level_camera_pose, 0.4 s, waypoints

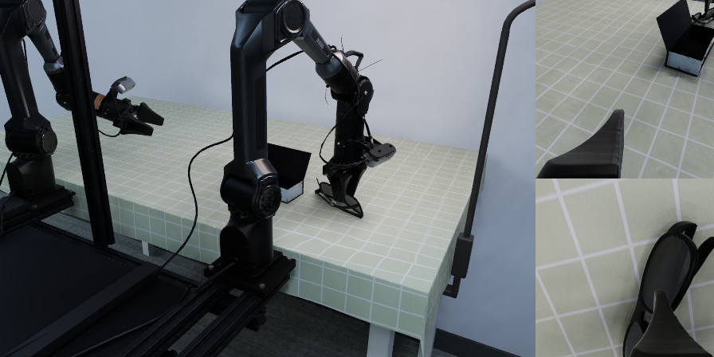R 163 416 897, -1 100 -1, -67 -2 -74, 35. L -294 340 1155, 93 35 -8, -8 -1 -100, 85. Camera 462, 0 39 92, 100 0 0
R541604474499600499433498426035 L427585539593535492492499400085

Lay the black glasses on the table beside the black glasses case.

R535599473499600501433500425035 L427585539593535492492499400086
